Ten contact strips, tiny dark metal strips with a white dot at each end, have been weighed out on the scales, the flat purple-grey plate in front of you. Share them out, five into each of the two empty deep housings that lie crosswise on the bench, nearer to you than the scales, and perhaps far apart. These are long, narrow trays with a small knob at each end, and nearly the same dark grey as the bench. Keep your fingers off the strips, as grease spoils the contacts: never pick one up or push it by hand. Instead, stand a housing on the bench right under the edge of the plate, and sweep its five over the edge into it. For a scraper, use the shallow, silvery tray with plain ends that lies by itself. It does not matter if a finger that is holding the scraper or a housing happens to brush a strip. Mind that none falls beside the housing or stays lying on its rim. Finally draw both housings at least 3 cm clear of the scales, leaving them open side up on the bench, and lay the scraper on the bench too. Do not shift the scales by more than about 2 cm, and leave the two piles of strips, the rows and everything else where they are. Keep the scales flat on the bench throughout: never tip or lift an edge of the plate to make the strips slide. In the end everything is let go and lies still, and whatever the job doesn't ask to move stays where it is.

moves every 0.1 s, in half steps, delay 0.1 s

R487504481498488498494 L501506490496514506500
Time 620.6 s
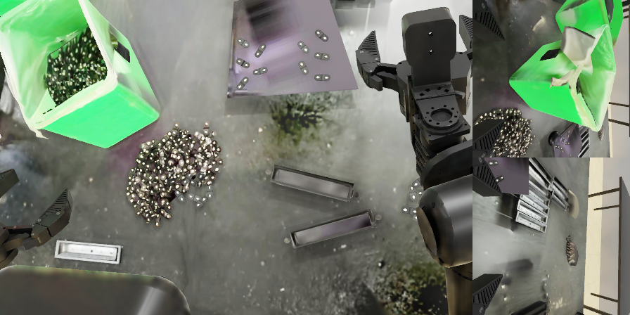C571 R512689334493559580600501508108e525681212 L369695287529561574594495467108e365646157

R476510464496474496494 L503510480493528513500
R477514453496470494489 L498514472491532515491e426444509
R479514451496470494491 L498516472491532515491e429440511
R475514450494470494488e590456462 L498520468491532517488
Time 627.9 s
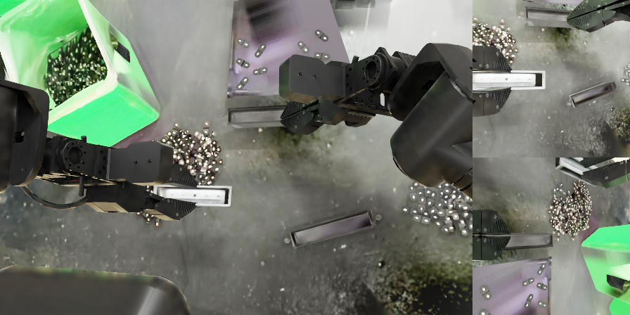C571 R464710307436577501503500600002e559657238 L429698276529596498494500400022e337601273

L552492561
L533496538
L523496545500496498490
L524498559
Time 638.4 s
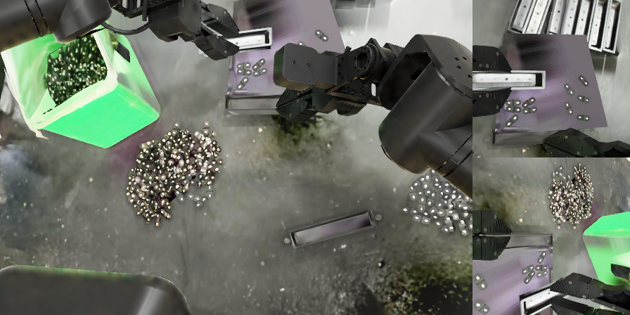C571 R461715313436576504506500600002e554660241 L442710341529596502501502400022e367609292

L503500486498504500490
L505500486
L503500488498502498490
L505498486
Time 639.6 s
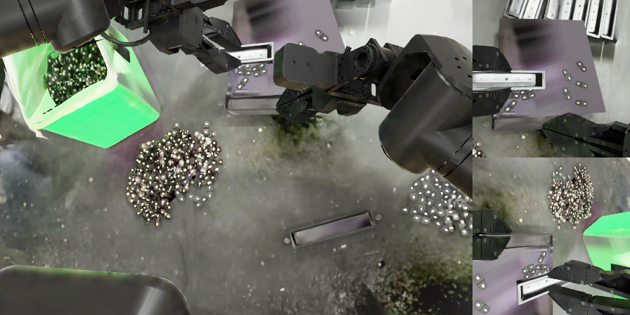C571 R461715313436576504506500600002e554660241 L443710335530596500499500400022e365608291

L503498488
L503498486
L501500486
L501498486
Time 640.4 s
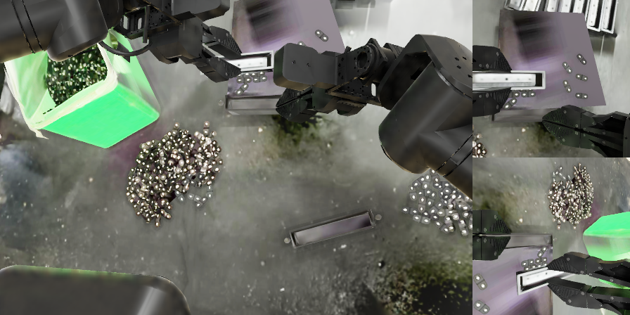C571 R461715313436576504506500600002e554660241 L443710331530596500499500400022e363608291

L501498488
L501498488
L501498488
L501498486
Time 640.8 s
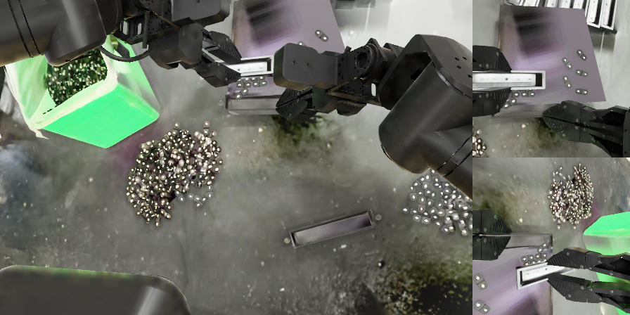C571 R461715313436576504506500600002e554660241 L443710330530596500499500400022e362608290

L503498488
L503498488
L503498488
L501498486
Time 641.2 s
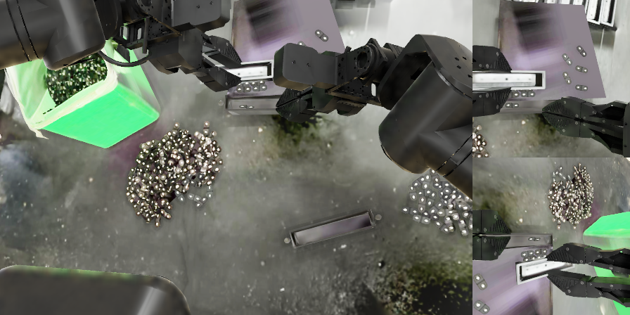C571 R461715313436576504506500600002e554660241 L443710328530596500499500400022e362608290

L501498488
L501498488
L501498488
L503498486
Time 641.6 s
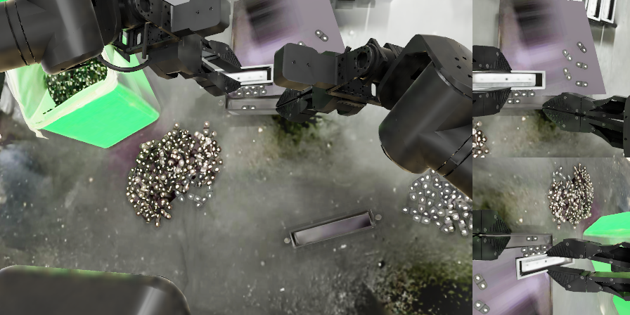C571 R461715313436576504506500600002e554660241 L443710326530596500499500400022e361607290

L503498488
L503498488
L501498488
L501498486
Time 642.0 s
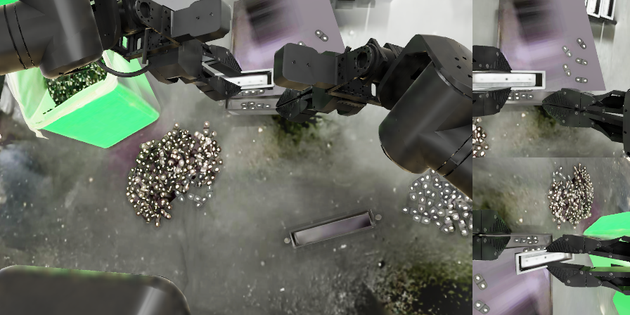C571 R461715313436576504506500600002e554660241 L443710324530596500499500400022e360607289

L501498488
L501498488
L501498486
L503498486
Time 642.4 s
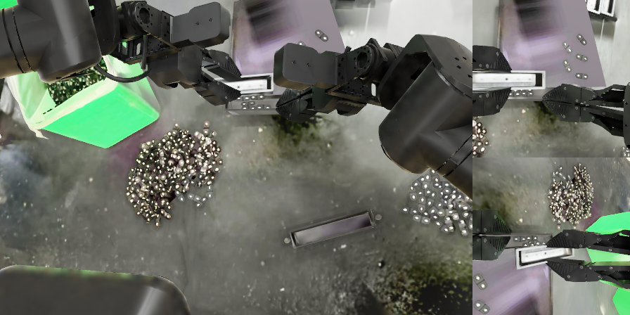C571 R461715313436576504506500600002e554660241 L442710322530596500499500400022e359607289

L503498488
L501498492
L502498496
hold
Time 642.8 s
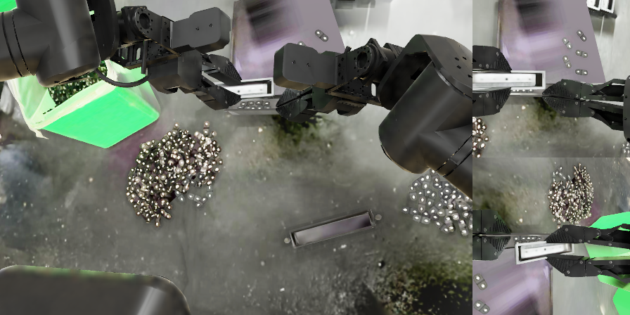C571 R461715313436576504506500600002e554660241 L443710320530596499499500400022e359607289

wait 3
R501500484 L503484516
R502498468 L502468532
R510486445 L509466546
R518476435500496500499 L519474543
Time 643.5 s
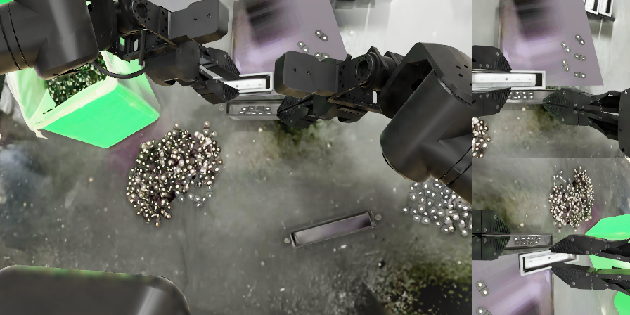C571 R462715309436577504507500600002e556659238 L443707323529596498498499400022e360606289

R522472434 L522482537
R517482431500492500499 L529488538
R515492425500490500499 L535494540
R512498433500490500499 L532498532
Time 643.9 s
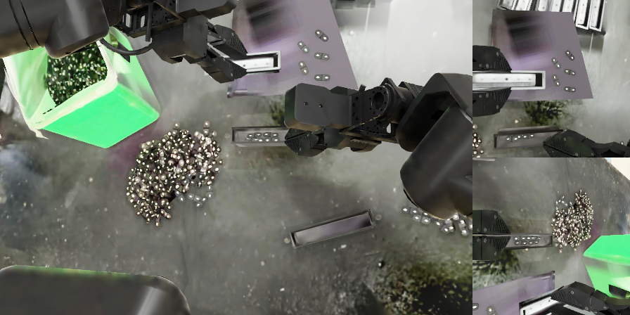C571 R465711297436577502503500600002e563654230 L447704330529596499498499400022e366605291

R508504439500492500499 L536500536
R504508446500492502499 L545498541
R501518452 L553498545
R501524462 L551498547
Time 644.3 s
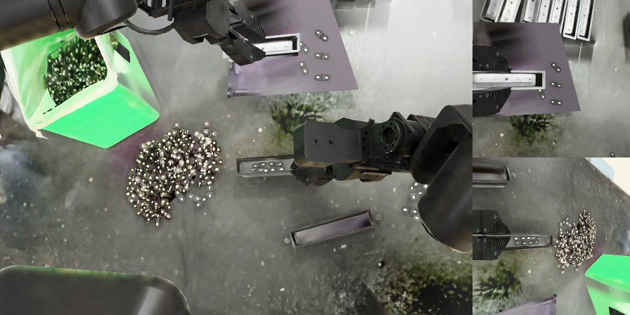C571 R467712286436576499498500600002e568650224 L456704337529596499498499400022e376607294

R498518476 L549500547
R497512486 L547500549
R496504494500500500514 L541504541
R498502496500500500513 L532508534
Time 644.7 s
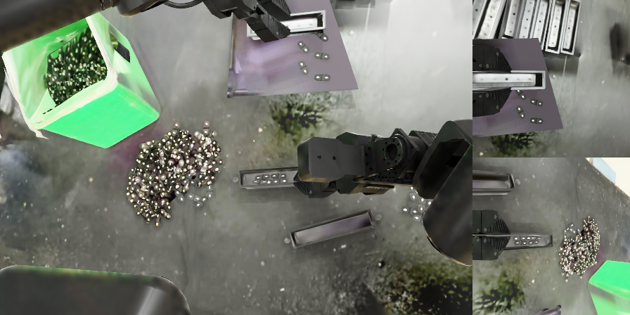C571 R468715283436576499498500600002e569649221 L465705345530596499498499400022e388610295

R498472494500498500511 L517518521
R498442496 L507524510e514532499
R517436483502492500511 L498520504e502528500
R538450467502486500510 L504512498
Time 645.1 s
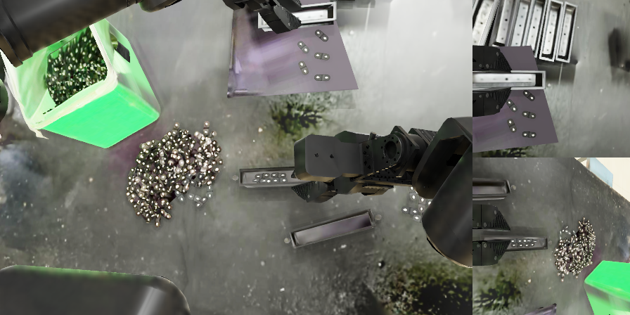C571 R468709281436576498497501600014e570647222 L468708348529596499498500400022e394614295

R534476470500488500508 L502502502
R536488468500486500516 L500502504
R541490457500484500514 L500502506
R549496459500486498511 L500502504
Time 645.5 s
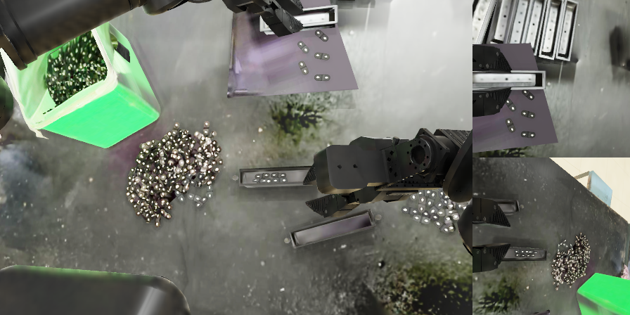C571 R475703276435576493488499599029e577635219 L469710348530595499498499400022e394616295

R530500472498490498505
R524500476498492498515 Le498514498
R521494477500492500514 Le498516498
R525496478500492498511 L504502496
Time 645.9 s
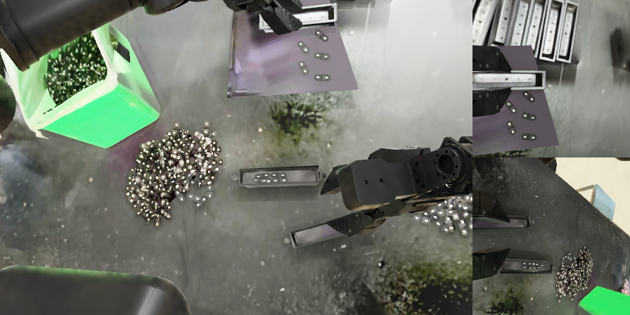C571 R481702270436576488481500598042e580622219 L468710349529596500498500400022e394617295

R519498481498492498500 L504502496
R515498483
R511498485500496500500
R511500485
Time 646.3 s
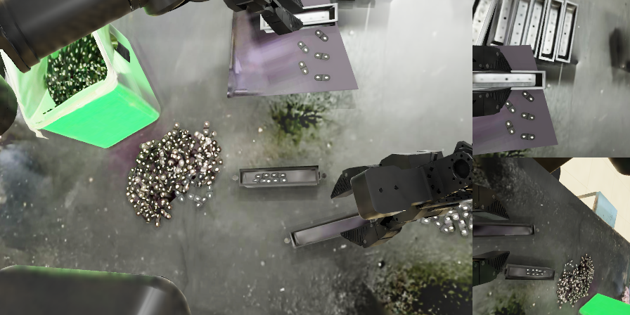C571 R485702268437577486477499597049e581613220 L469710349530595500499500400022e394618295

R507500486498496500500
R507498487
R507498487498496500500
R507500489 Le498514498
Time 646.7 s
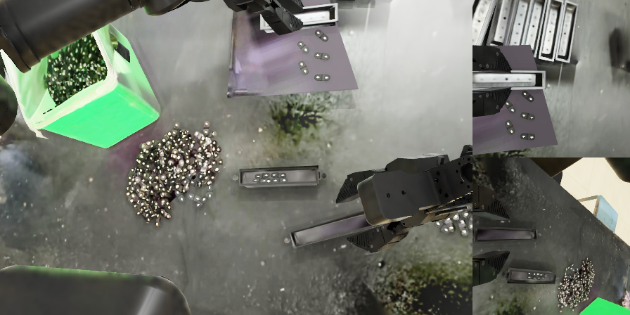C571 R486702266438577484475500597049e581609221 L469710349530595500499500400022e394618295

R503500492 Le498514498
R500500494
R498498494
R498498494
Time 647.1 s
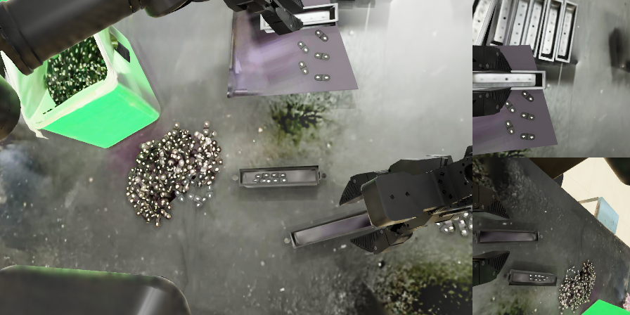C571 R487702266438577484475500597049e581607222 L469710349530595500498500400022e393620295

R498498494
R496498494
R496498494
R498500496
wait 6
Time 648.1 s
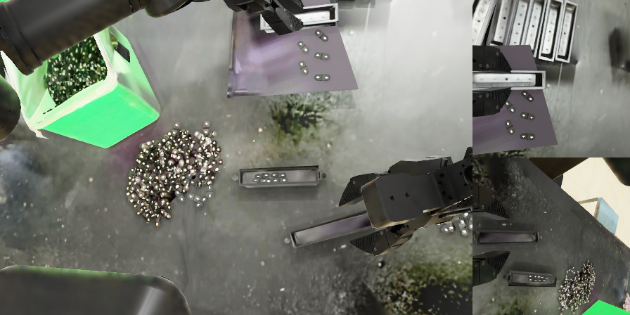C571 R487702265438577484475500597049e581607222 L469710349530595500498500400022e393620295

hold
R502518496500498502465
R505536492500498502465 L500500498
R507544491500502500473
R505542492500502500490
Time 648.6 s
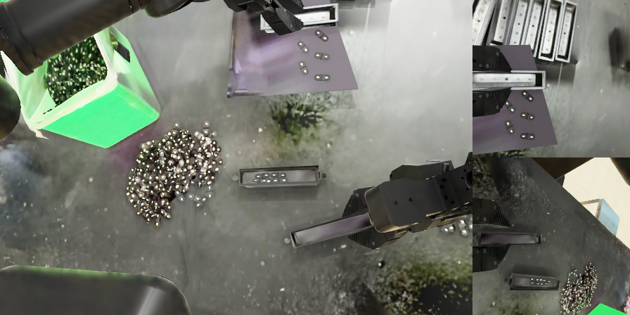C571 R488706264438577483474500596021e581611220 L469710349530595500498500400022e393620295

R504538496
R502534498
R500524500
R498516502
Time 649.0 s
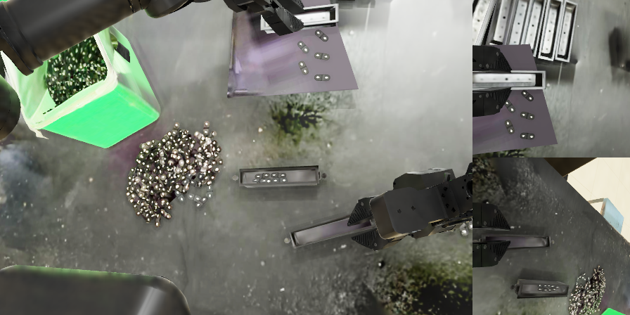C571 R488713263438576484474499597016e581618218 L469710348530595499498500400022e393620295

R500508502500500500484
R502502502500502500484
R502500502500502498490
hold
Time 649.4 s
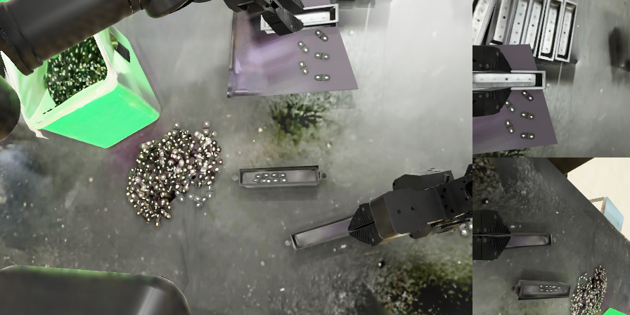C571 R488715263437576484474499597002e581621217 L469710348530595499498500400022e393620295

hold
hold
R503470512
R501442520
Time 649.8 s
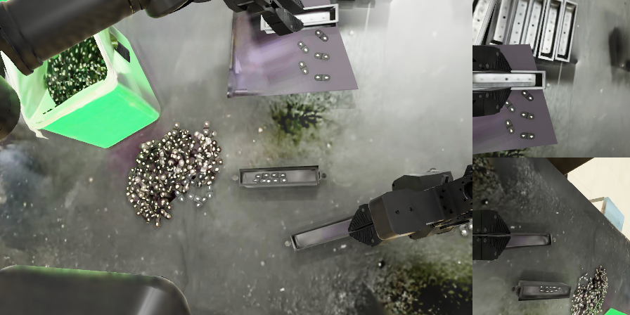C571 R488714263438576483475501597002e581619218 L469710348530595499498500400022e393620295

R502428528 Le500512498
R501456548502508500499 Le498514498
R501482570502514500499
R495492580502518502499
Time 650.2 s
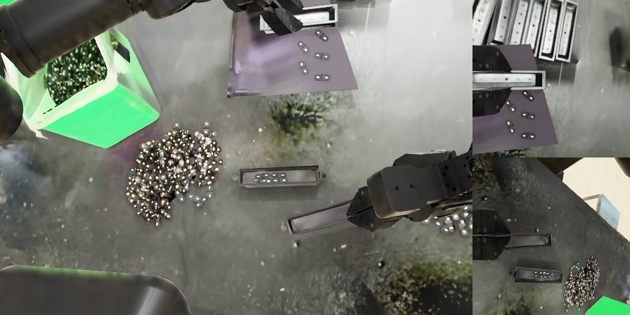C571 R489704269438577485478501598002e581613220 L469710348530596499499500400022e393621295

R494490557504512502499
R494492557504510502499
R497496568502512500499
R491496583502518502499
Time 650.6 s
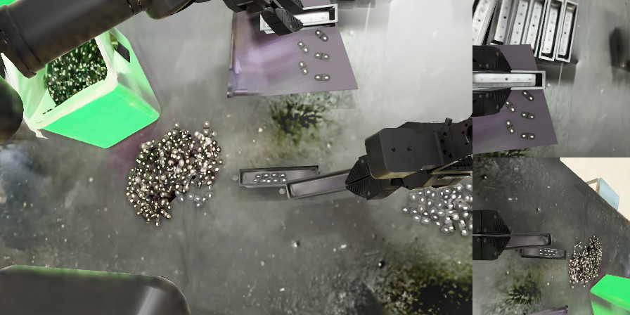C571 R488704281437577491487501599002e579626218 L469710348530595499499500400022e393621295

R492494555502512502499
R493494553502510502499
R496498566500512502499
R495498576502516502499
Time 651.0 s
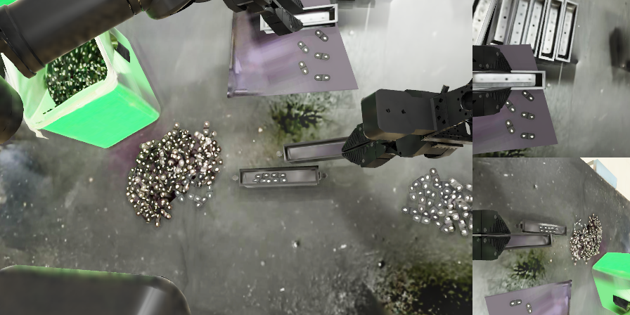C571 R488704293436577497496501600002e575638221 L469710348530595499499500400022e393621295

R495496552502510502499
R495504540502506500499
R499514538500506500499 Le500512498
R496512536500506502499 Le500512498
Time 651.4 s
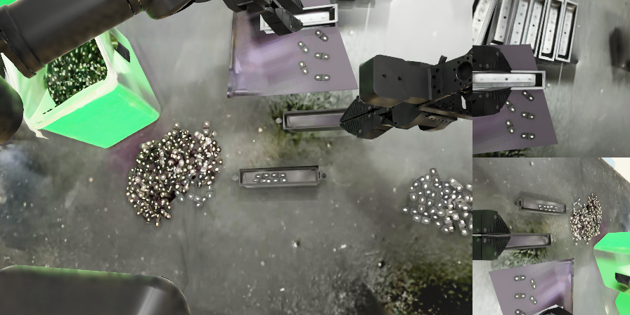C571 R487705303436577502503500600002e571644225 L469710348530596499498500400022e393621295

R498508526
R497510516
R499514512
R499514510
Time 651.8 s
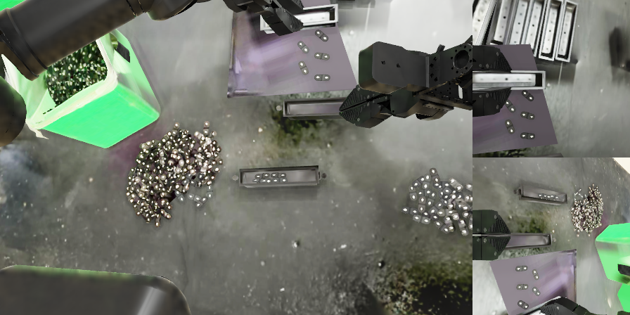C571 R487708308436577503505500600002e569648228 L469710348530595499498500400022e392623295

R499512508
R498510506
R498508506
R498508506
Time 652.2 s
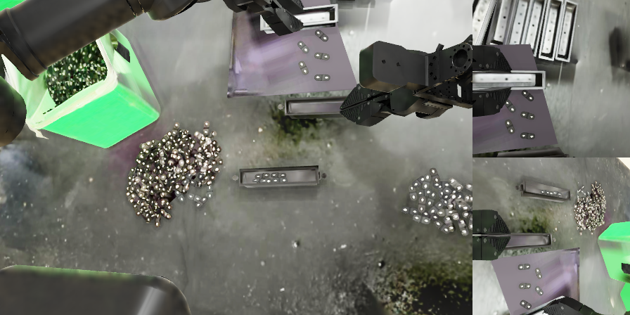C571 R487710309436577503505500600002e568649228 L469710348530595499498500400022e392623295

R499508508
R498506506
R498500504
hold
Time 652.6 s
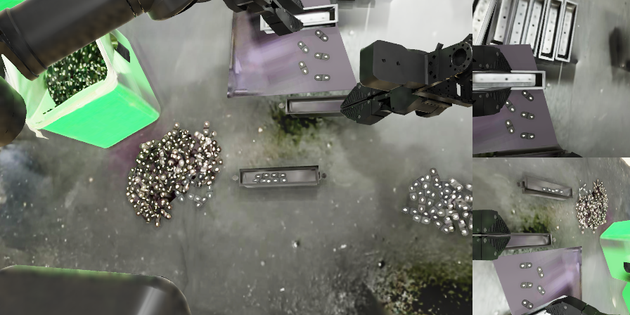C571 R487712310436576503505500600002e567650229 L469710348530595499498500400022e392623295

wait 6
R498510504 L500500496
R497518508500502500499 L499498490
R498518504 L499498478
R500512504 L500498472
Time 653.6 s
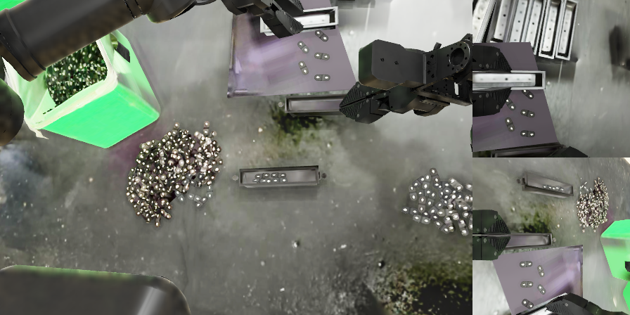C571 R487714311435576503505500600002e566651229 L469710347530595499499500400022e391623295

R501508508 L500498470
R501504512 L500498470
R501502510 L500498472
R503502508 L502498470
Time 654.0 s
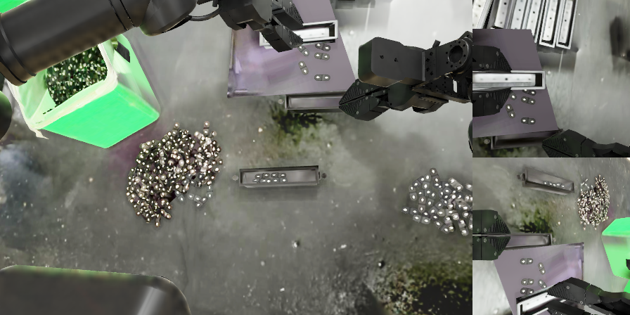C571 R486715312435576504506500600002e565652230 L468710341530595499499500400022e387623295

R500502504 L500498470
L500498470
L500498470
L500498470
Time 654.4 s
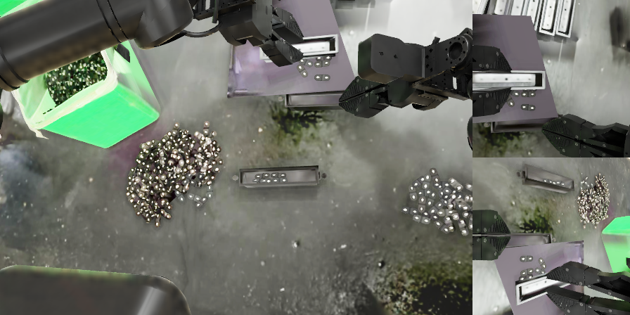C571 R486715313435576504506500600002e565652231 L468710335530595499499500400022e383623294

L500498470
L500498470
L500498470
L500498472
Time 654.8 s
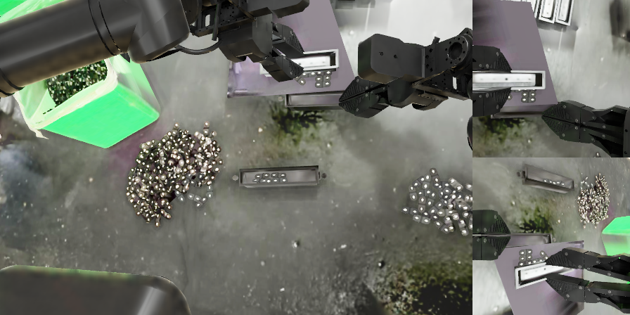C571 R486715313435576504506500600002e565652231 L468710329530595499499500400022e381624294

L500498474
L501498478
L501498482
L499498490
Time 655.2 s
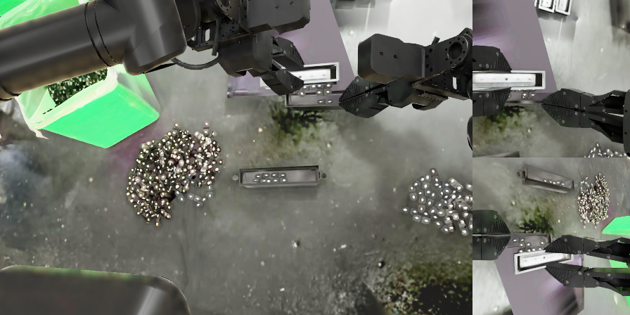C571 R486715313435576504506500600002e565652231 L468710324530595499498500400022e379625293

L500498494
L500498494
L499498490
L499498490
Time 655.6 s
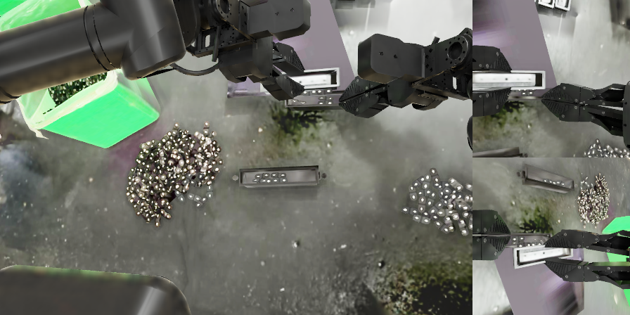C571 R486715313435576504506500600002e565652231 L468710322530595499498500400022e378625293

L499498490
L500498494
hold
hold
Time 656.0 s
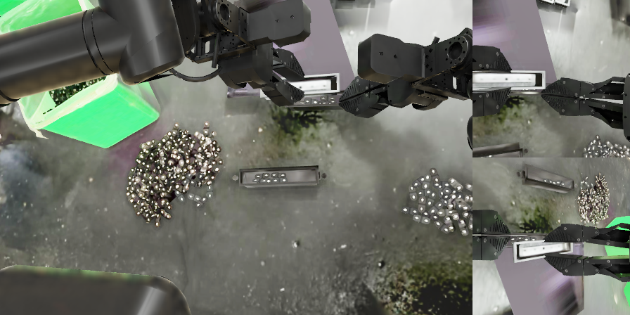C571 R486715313435576504506500600002e565652231 L468710320530595499498500400022e377626293

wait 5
R503500480 L490472495
R503500462 L479446485
R505500456 L478456465502502500490
R503500460 L478482443
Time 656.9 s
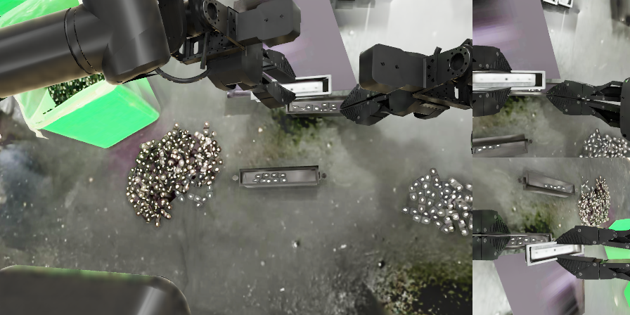C571 R487715309436576504506500600002e567651228 L465704317529596499499499400022e374624293

R504500464 L479498427500504498490
R502500476 L489498455
R500500476 L489500457e482492495
R500500472 L482500445500502500490e476490494
